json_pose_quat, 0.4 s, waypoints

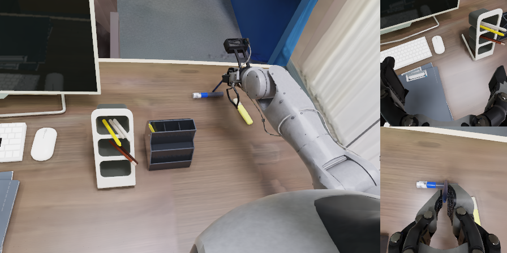R 693 -176 146, 76 9 -65, 12 -99 0, 6. L 354 448 365, 76 -32 -56, -36 -93 3, 121. Camera 20 205 835, 55 -25 -80, -18 -97 18
{"right": {"position": [0.693, -0.176, 0.146], "rotation": [0.023, -0.906, -0.053, -0.419], "gripper": 0.006}, "left": {"position": [0.354, 0.448, 0.365], "rotation": [0.099, 0.870, -0.157, 0.458], "gripper": 0.121}}

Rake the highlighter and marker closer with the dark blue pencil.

{"right": {"position": [0.644, -0.170, 0.142], "rotation": [0.029, -0.907, -0.065, -0.415], "gripper": 0.000}}
